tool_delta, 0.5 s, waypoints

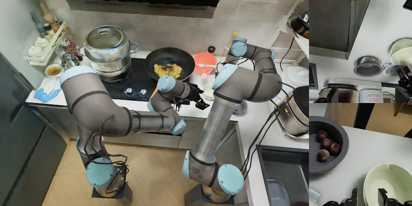R 455 948 752, -21 86 -47, -98 -21 5, 34. L 288 810 555, 77 62 16, -20 0 98, 87. Camera 1031, 1 84 55, 100 -1 0

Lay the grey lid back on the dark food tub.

R470448455530454465499 L500500500500500500501
